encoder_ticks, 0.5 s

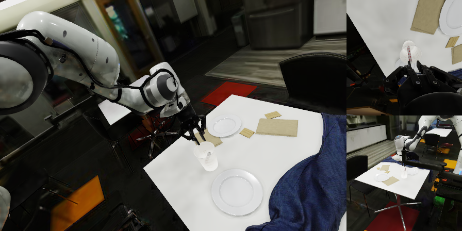R joints -7 34 23 -109 -38 129 137, 587 100 164, -4 -27 -96, 99 -14 0, 28. Camera 345 -403 659, 30 81 -51, 76 -52 -39
1971,2434,2306,807,1619,3513,3610,28

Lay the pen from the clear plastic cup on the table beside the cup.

1963,2476,2282,770,1537,3612,3559,28
